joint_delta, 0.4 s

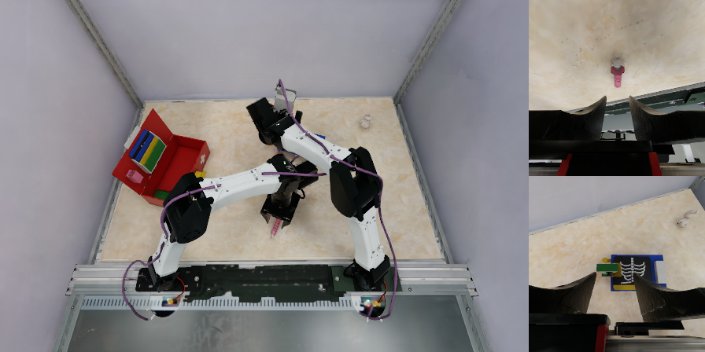R joints 38 123 104 -28 49 39, 490 -65 143, 81 -32 -50, -36 -93 1, 75. L joints -61 122 101 -70 0 -38, 167 -33 65, -2 1 -100, -38 -92 0, 45. Camera -107 -19 862, 48 3 -88, 0 -100 -3

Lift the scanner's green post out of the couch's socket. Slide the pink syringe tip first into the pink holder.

R513484528477501501501 L480450370643445482501
